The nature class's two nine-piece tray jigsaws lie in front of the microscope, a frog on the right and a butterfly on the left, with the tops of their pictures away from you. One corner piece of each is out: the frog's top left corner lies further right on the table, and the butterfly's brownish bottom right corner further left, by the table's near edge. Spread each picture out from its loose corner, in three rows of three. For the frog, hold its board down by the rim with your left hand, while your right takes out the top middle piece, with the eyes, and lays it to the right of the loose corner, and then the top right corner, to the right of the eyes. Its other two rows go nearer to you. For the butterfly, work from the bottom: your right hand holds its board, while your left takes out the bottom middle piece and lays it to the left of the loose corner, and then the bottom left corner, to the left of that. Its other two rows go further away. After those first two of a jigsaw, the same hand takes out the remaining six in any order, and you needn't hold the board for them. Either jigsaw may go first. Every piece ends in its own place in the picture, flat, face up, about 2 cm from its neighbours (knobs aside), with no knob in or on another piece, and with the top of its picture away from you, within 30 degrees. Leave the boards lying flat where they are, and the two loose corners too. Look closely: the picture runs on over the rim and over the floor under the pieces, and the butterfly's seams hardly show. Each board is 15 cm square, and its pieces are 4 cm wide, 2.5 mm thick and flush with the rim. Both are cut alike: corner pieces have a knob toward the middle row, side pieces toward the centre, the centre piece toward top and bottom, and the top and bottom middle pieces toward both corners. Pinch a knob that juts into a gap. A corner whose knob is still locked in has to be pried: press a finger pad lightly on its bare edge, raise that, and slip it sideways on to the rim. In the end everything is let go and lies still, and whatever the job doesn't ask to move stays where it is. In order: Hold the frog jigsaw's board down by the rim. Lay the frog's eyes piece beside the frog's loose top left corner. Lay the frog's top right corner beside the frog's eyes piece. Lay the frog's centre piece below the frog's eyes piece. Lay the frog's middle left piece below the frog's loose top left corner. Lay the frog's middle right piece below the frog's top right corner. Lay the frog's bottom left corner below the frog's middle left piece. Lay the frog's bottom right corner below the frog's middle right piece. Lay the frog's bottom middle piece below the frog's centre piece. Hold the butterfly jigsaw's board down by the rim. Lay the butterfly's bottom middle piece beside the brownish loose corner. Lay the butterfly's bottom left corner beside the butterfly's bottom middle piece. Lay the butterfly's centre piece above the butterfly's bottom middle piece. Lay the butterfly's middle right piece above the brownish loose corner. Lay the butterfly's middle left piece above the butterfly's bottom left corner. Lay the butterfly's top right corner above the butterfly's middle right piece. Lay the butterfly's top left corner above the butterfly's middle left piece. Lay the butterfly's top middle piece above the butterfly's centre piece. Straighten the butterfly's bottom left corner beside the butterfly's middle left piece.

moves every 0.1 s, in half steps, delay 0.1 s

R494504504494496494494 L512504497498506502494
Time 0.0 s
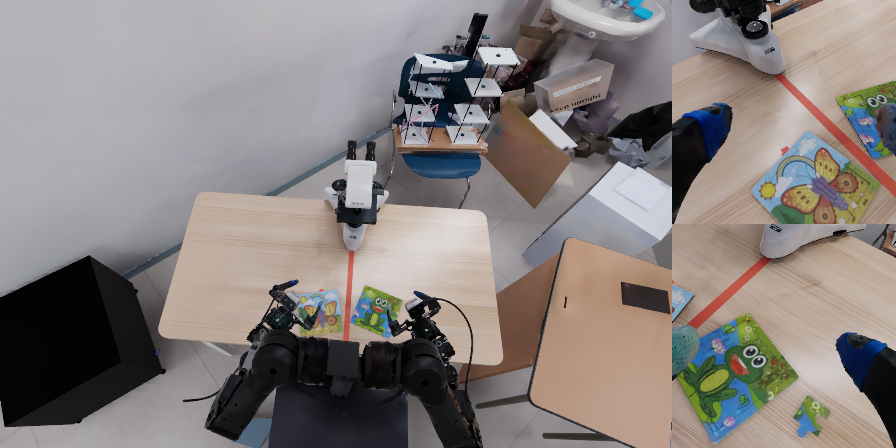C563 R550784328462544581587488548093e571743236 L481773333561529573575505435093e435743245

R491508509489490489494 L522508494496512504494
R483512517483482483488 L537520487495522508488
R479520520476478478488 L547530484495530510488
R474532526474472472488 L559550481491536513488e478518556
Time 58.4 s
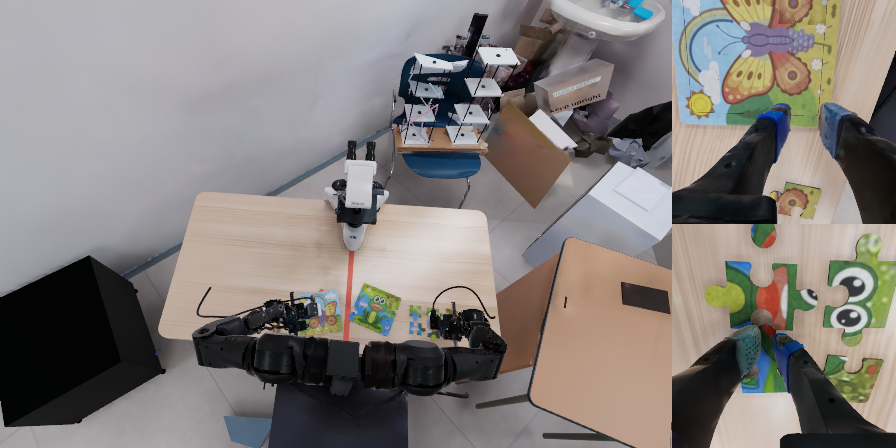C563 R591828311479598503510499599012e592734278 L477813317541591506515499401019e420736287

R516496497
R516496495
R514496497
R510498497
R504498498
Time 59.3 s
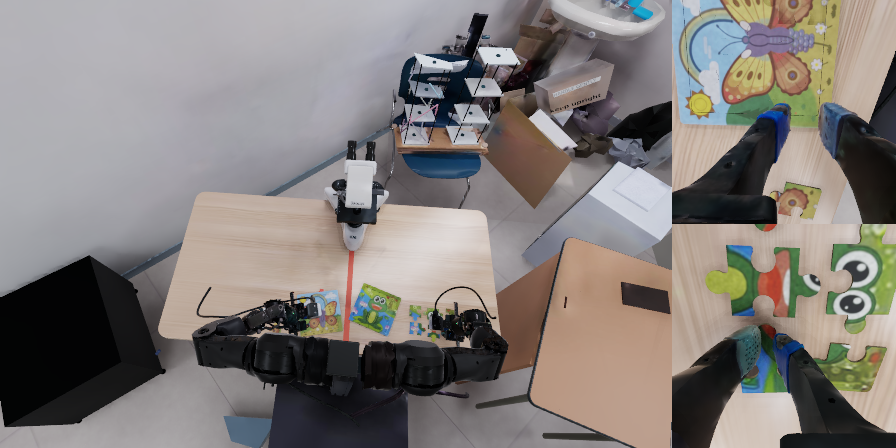C563 R593827311481598503511499599012e593734277 L477813317541591506515499401019e420736287

R500504500
R504508498
R500506498502500502514
R492504501502500502509
R488492499
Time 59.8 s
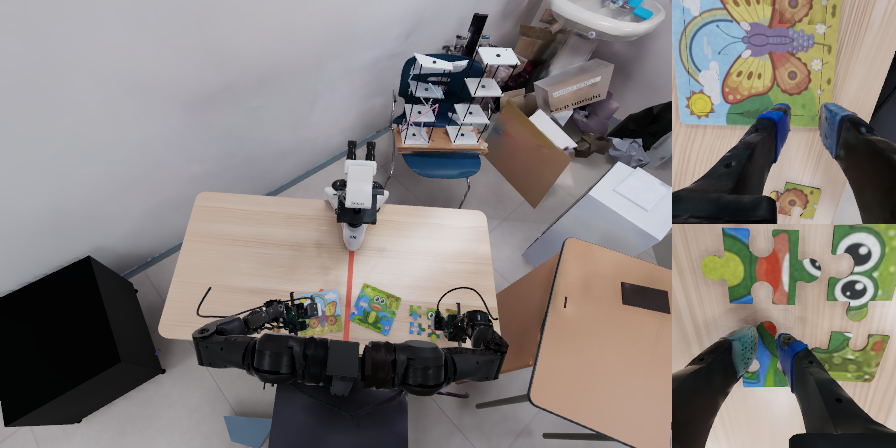C563 R595827310482598504512499599022e593733277 L477813317541591506515499401019e420736287

R490480501
R486478505500510502500
R475482508500520500500
R449488512500532502500
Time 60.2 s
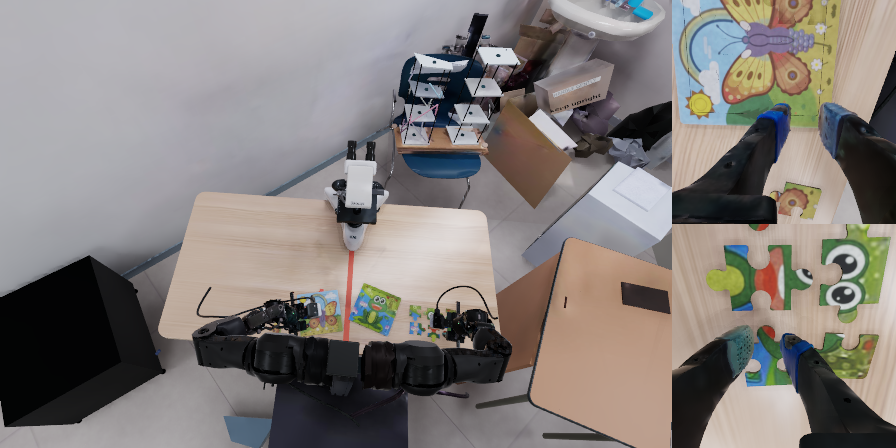C563 R592824311481598505518498598021e594731276 L477813317541591506515499401019e420736287

R437490515500542502500
R421492518500550502500
R412494525500558502500
R396496528500564504500
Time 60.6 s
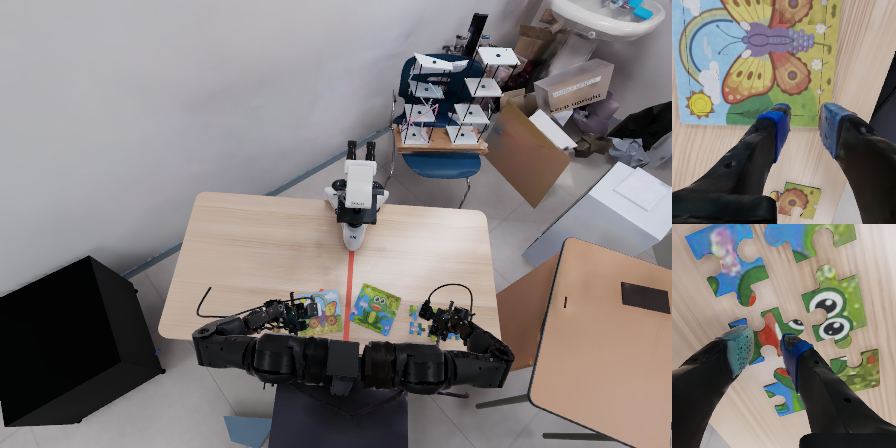C563 R581822315485598511551498586021e594732273 L477813317541591506515499401019e420736287

R376500532502570506500
R366500532503572508500
R366500532501574508500
R368500532503576508500
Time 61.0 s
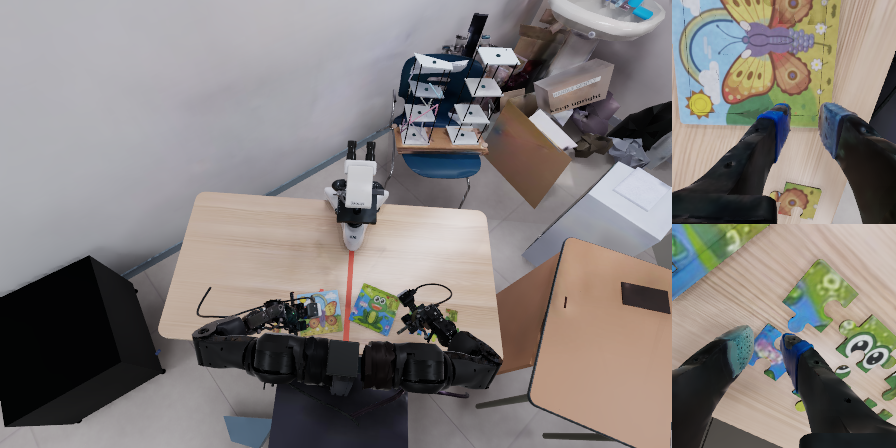C563 R559822322496598519591496541021e586743274 L477813317541591506515499401019e420736287

R370500534503576508500
R380502531503568508500
R390502532503564508500
R408504527500556506500
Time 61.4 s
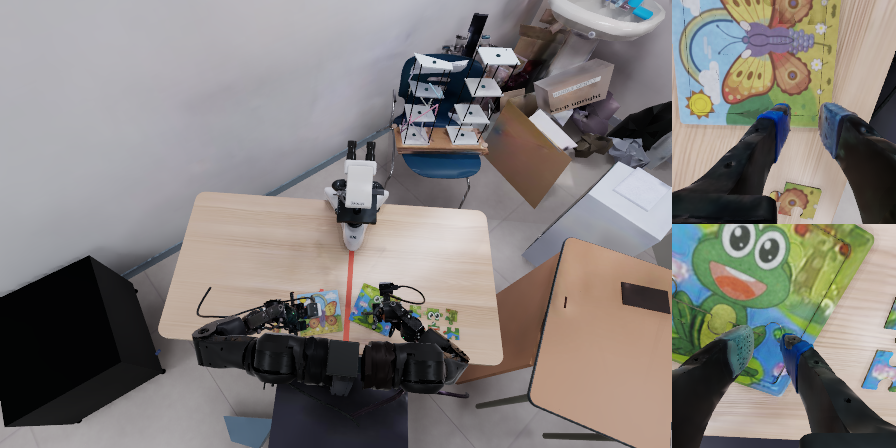C563 R540822328504597522600497497021e571755276 L477813317541591506515499401019e420736287

R409510513497552508500
R428518500495544508500e356524475
R440518499495534510500
R466518499496518506500
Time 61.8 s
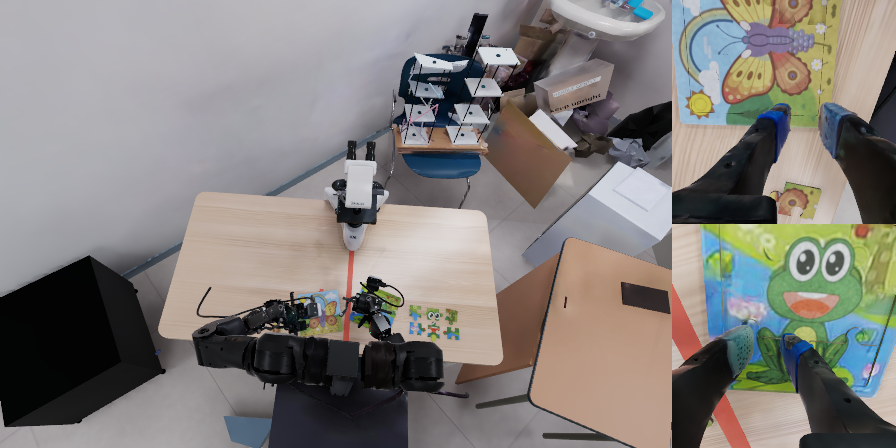C563 R527823333509597521594498466021e545764273 L477813317541591506515499401019e420736287

R480516500498506504500
R488512499
R484506499e478498498
R480500502e478498498
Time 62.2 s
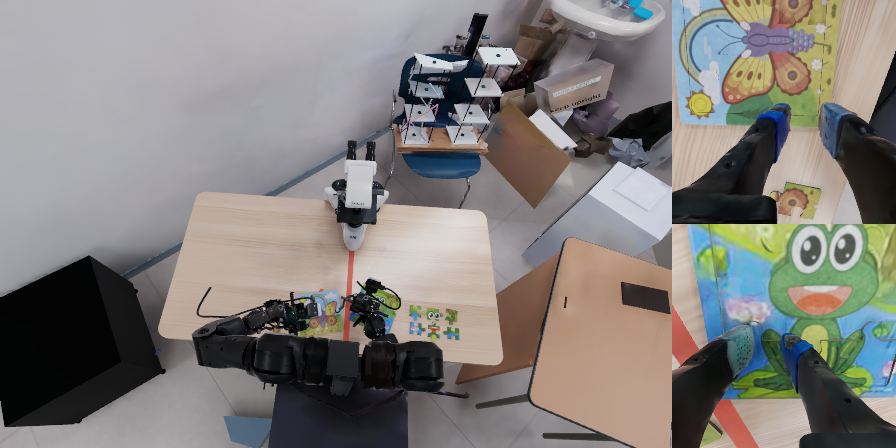C563 R526827332511598519592498461021e540764273 L477813317541591506515499401019e420736287

R482500499
R484500499
R484498499
R484498499
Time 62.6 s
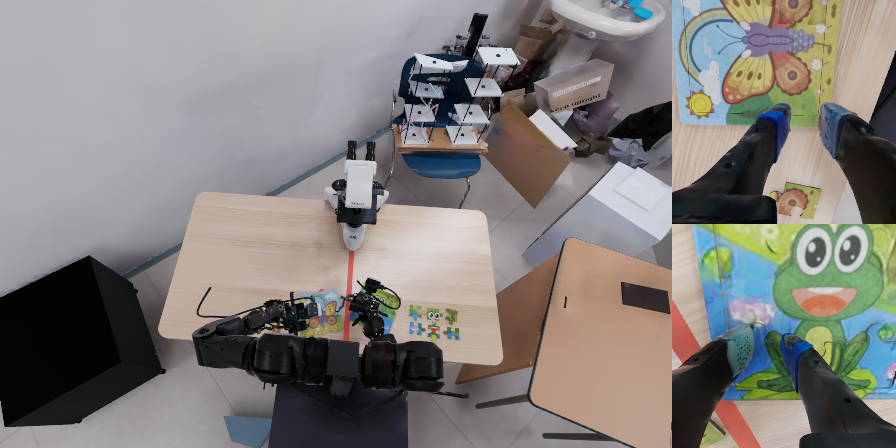C563 R525827333510598519592499460021e538764273 L477813317541591506515499401019e420736287

R488498501
R492500501
R496500500
hold
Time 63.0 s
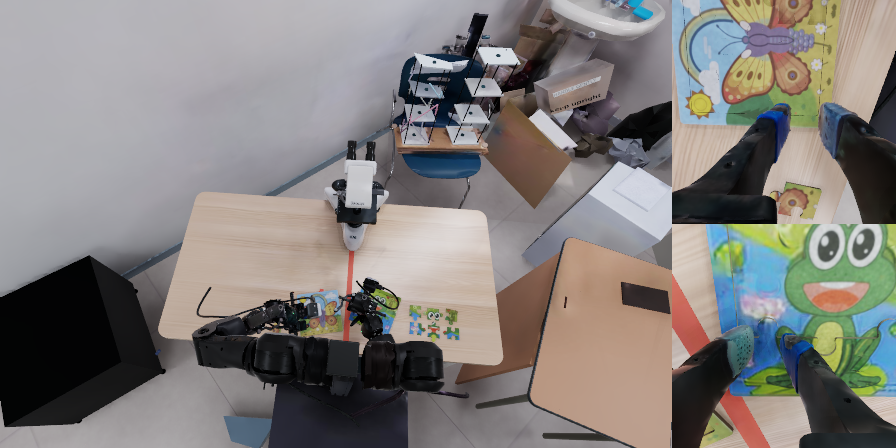C563 R524827333509598519592500460021e537764273 L477813317541591506515499401019e420736287

hold
R502500502
R506500502
R506502502
R508506501
R508508501
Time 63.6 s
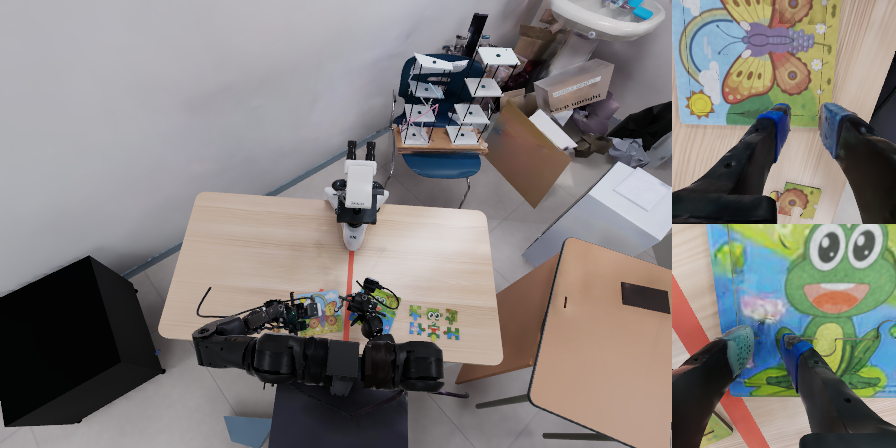C563 R524827333508598520592500461021e537764273 L477813317541591506515499401019e420736287

R506508500
R504504500
hold
hold
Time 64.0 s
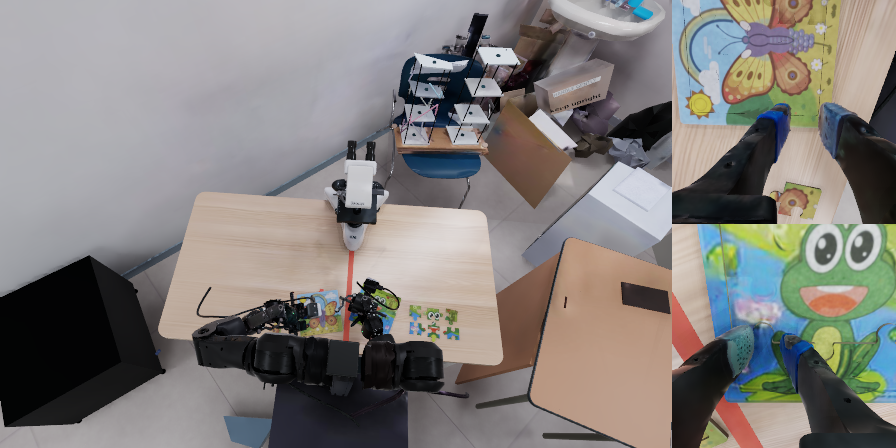C563 R524828333509598520592500461021e537764273 L477813317541591506515499401019e420736287

hold
R502504500
R502504500
R502504500500500500494
R502504498500500500494
R504502500500500498490
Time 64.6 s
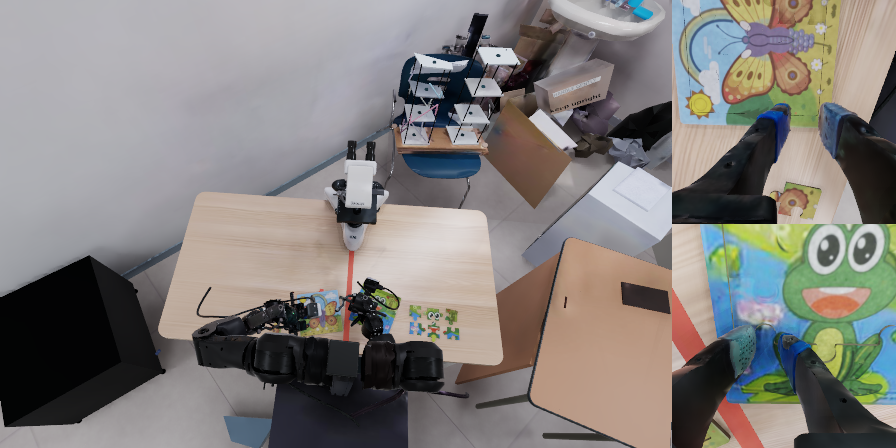C563 R524828333508598520592501461018e537764273 L477813317541591506515499401019e420736287

R504502498498500498491
R502502498498500500492
R502502496500500500493
R502502498500500498495
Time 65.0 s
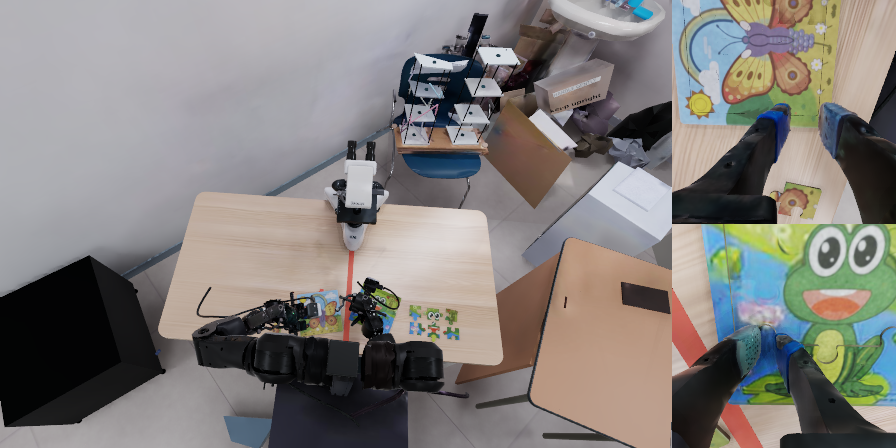C563 R524828333508598520592500461012e538764273 L477813317541591506515499401019e420736287

R502502498500500498495
R498494504502500502504
R497484512506500502500
R499480512
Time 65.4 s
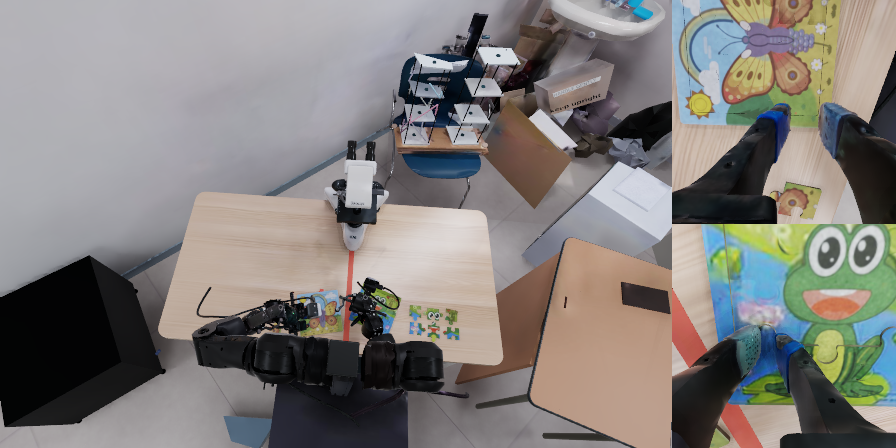C563 R524828334508597521592501461012e538764273 L477813317541591506515499401019e420736287

R499478510
R518480495502498500500
R535480483502494500500
R568488467502490496500
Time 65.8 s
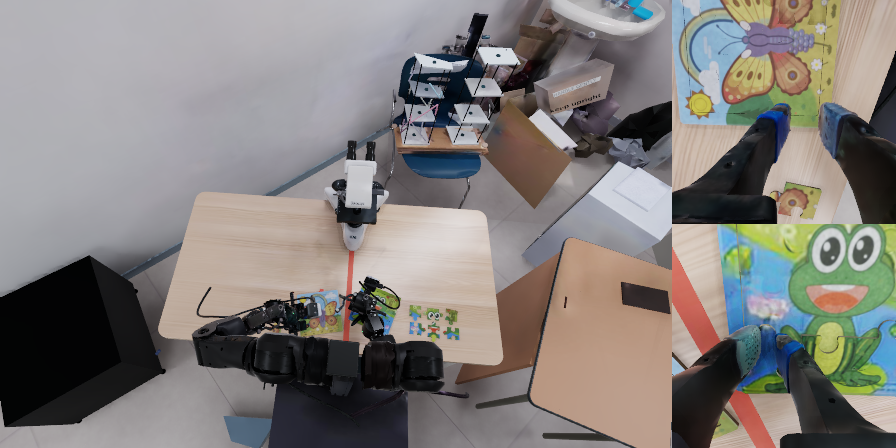C563 R525824332506597522593503462012e541764269 L477813317541591506515499401019e420736287

R583490456500486496500
R600492444500484496500
R608492440502482496500e563480427
R613496435502482496500e561470427
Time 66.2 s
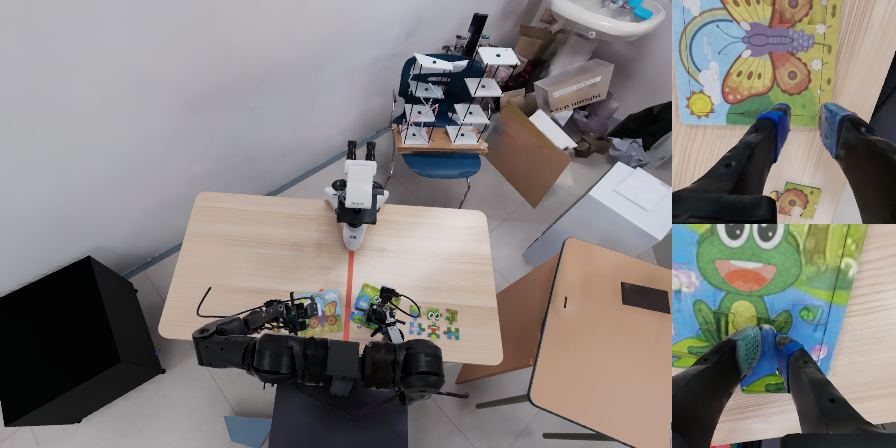C563 R539824323504598521596502472012e551763260 L477813317541591506515499401019e420736287

R611498435502482496500
R606498444502482494500
R592500449500484494500
R571502464502488494500
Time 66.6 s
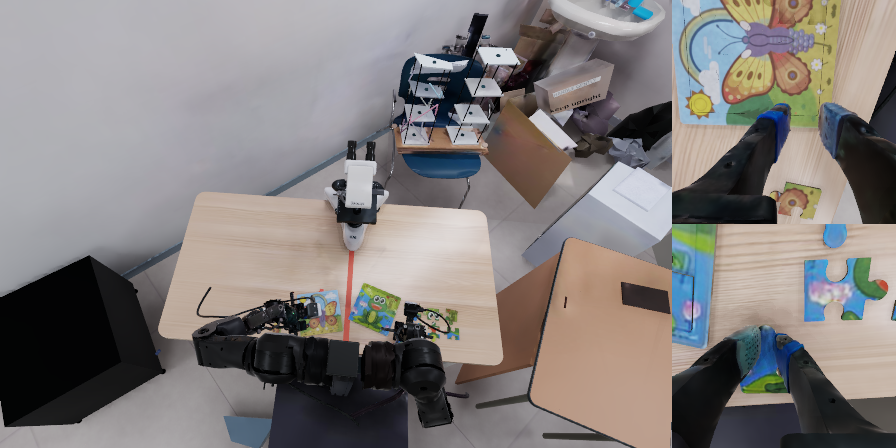C563 R561825308502598520599502485012e562756247 L477813317541591506515499401019e420736287

R558506473502490496500
R531510488502494498500
R518510499
R506506506
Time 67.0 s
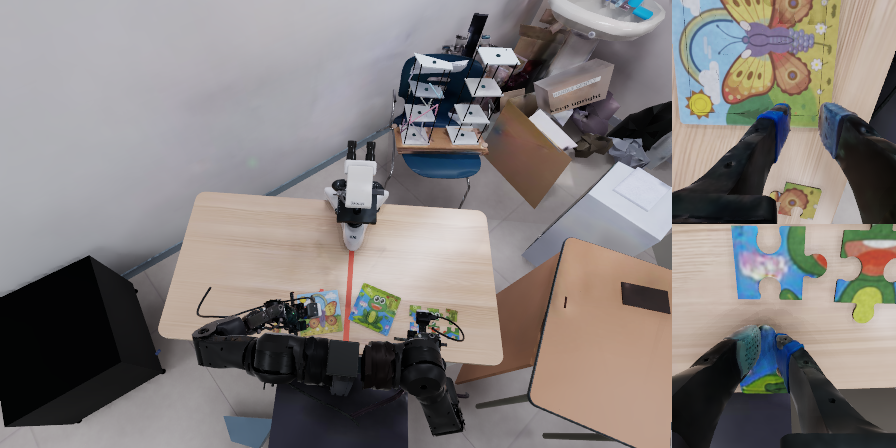C563 R568827304502598520599500487012e566752244 L477813317541591506515499401019e420736287

R503504508
R501498510
R501496512
R499494510
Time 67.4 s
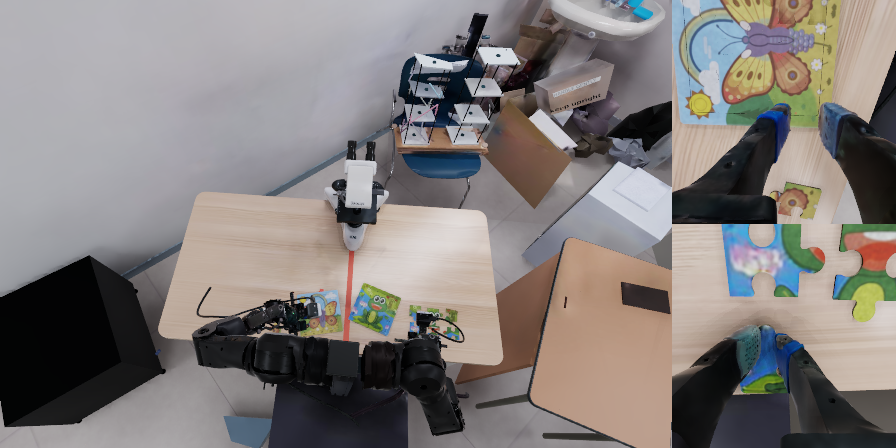C563 R568828303502598520599500487012e566752244 L477813317541591506515499401019e420736287

R499494510
R501496510
R501496508
R500496506
R502498504
hold
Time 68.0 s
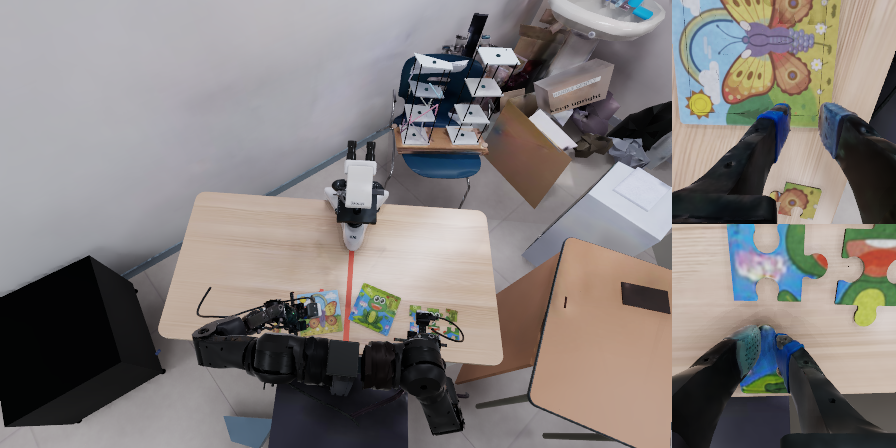C563 R568828304502598521599500488012e566753244 L477813317541591506515499401019e420736287

hold
hold
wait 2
R502504502
R504506504
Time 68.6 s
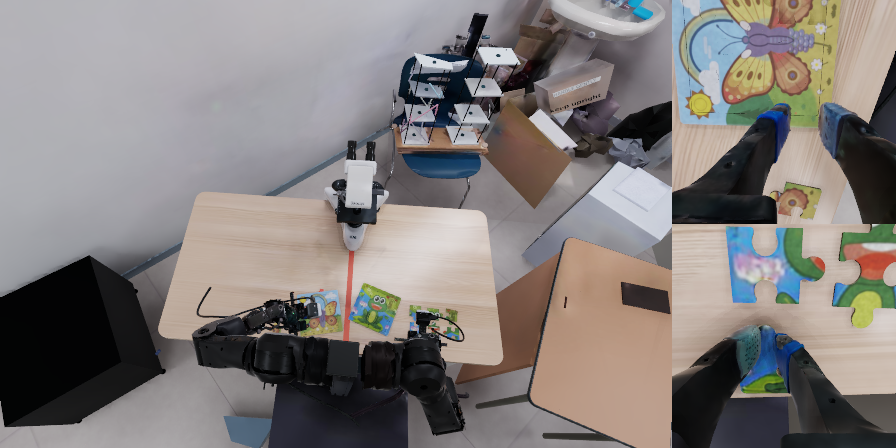C563 R568828305502598522599500489012e566753245 L477813317541591506515499401019e420736287

R502506502498500500514
R502502500498500500509
R500488498
R500476496
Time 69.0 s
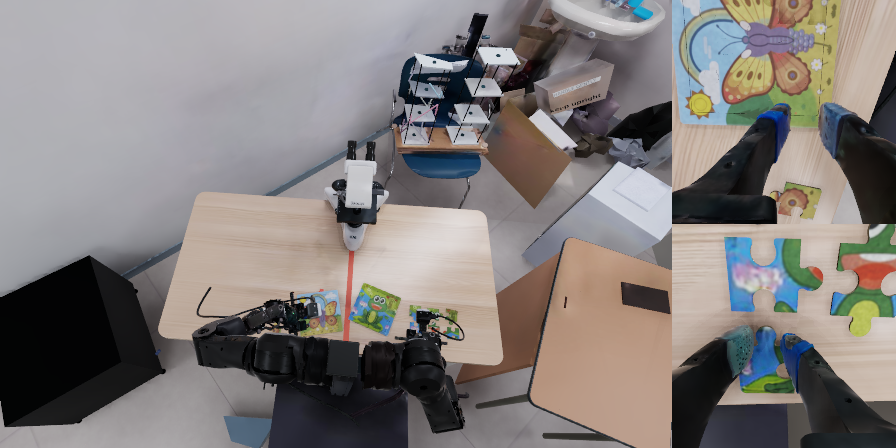C563 R569828306502598522599500489022e566753245 L477813317541591506515499401019e420736287

R483472511500506500500
R468474523498514500500
R433482545500520502500
R405490563502526506500
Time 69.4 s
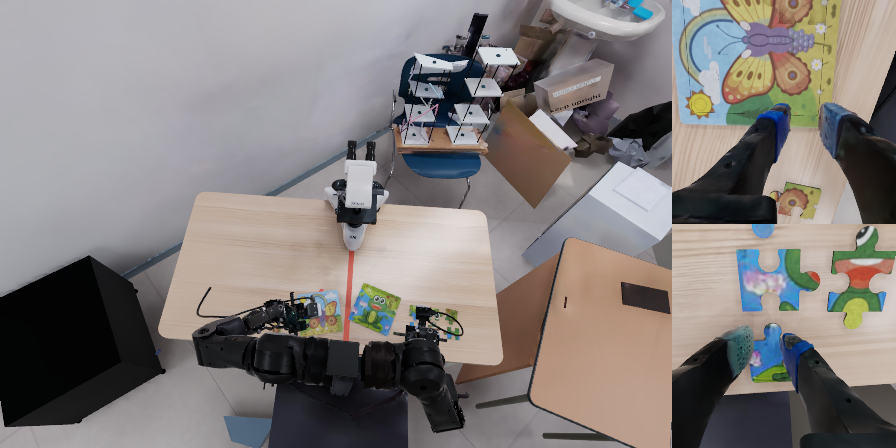C563 R565822310508598520598496481021e564755248 L477813317541591506515499401019e420736287

R393498568503528508500
R397502568503528508500
R412514551499522508500
R429520538498516506500
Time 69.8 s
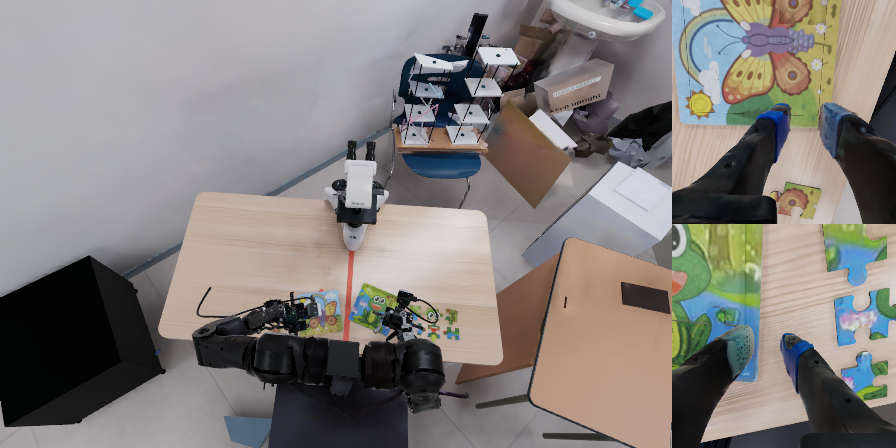C563 R550822322510597521594498466021e554762257 L477813317541591506515499401019e420736287

R459522517498510504500
R474520504498504506500
R486516497e478502500
R484510497e478502500
